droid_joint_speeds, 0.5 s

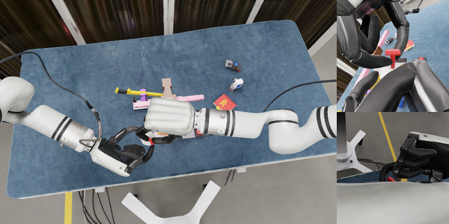R joints 63 -66 9 -107 -102 49 8, 277 39 233, -47 51 -72, 31 86 41, 4, tips -14 100 100, -34 108 130, -30 86 77, -42 86 60, -61 81 54. L joints -76 -73 12 -62 155 88 76, 289 46 211, 53 -76 -36, -80 -31 -52, 45, tips 12 90 118, 34 127 143, 31 83 84, 45 84 67, 61 81 58. Camera 147 10 760, 35 -5 -93, -14 -99 0

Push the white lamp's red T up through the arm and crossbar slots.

[0.00, 0.00, 0.00, 0.00, 0.00, 0.00, 0.00, 1.00, 0.000, 0.000, 0.000, 0.000, 0.000, 0.000, 0.000, 0.000, 0.000, 0.000, 0.000, 0.000, 0.000, 0.000, 0.000, 0.00, 0.00, 0.00, 0.00, 0.00, 0.00, 0.01, 0.94, -0.001, 0.003, -0.005, 0.000, -0.010, -0.002, 0.000, 0.000, 0.000, 0.000, 0.000, 0.000, 0.000, 0.000, 0.000]
